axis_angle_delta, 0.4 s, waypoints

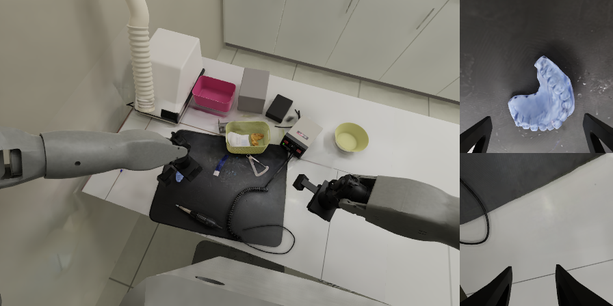R 352 -166 142, 3 9 -100, 93 -38 0, 40. L 398 297 40, 0 0 -100, 46 89 0, 83. Base. Head 14 66. Camera 145 72 878, 40 9 -91, 23 -97 1

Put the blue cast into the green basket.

right position: 0.0 0.0 0.0; rotation: -0.22 -0.89 -0.41 0.1; gripper: 4.0
left position: 0.2 0.0 -0.9; rotation: -0.21 -0.72 0.66 0.2; gripper: 8.4
base: 0.0 0.0 0.0
